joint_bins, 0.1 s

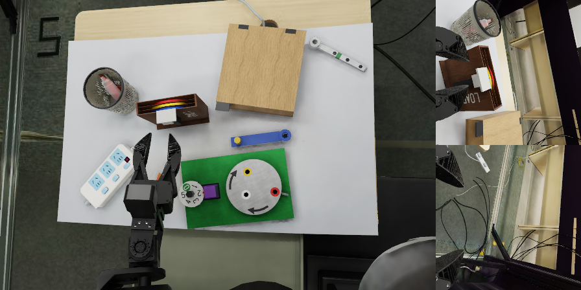R joints 8 -8 -19 -116 11 44 43, 486 -335 195, 79 22 -57, 27 -96 0, 92. L joints 58 21 22 -105 21 -15 -7, 234 466 145, 89 8 -44, -1 -98 -19, 37. Camera 147 216 865, 10 17 -98, 3 -99 -17

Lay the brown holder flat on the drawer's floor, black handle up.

128 128 128 128 128 128 128 255 125 126 127 128 132 131 128 104
